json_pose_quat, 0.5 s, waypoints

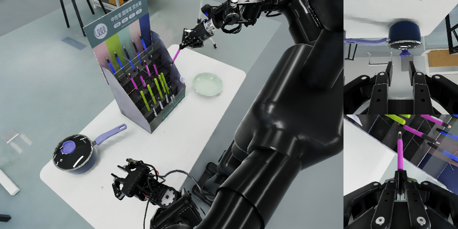R 499 -198 314, 66 21 -72, 53 55 65, 9. L 365 413 209, 87 8 -49, -7 100 4, 30. Camera 103 451 860, 32 -45 -84, -82 -58 0
{"right": {"position": [0.499, -0.198, 0.314], "rotation": [0.273, 0.402, 0.836, 0.255], "gripper": 0.009}, "left": {"position": [0.365, 0.413, 0.209], "rotation": [0.504, -0.020, 0.863, 0.034], "gripper": 0.030}}

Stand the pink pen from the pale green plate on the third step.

{"right": {"position": [0.565, -0.145, 0.370], "rotation": [0.358, 0.151, 0.918, 0.077], "gripper": 0.000}}
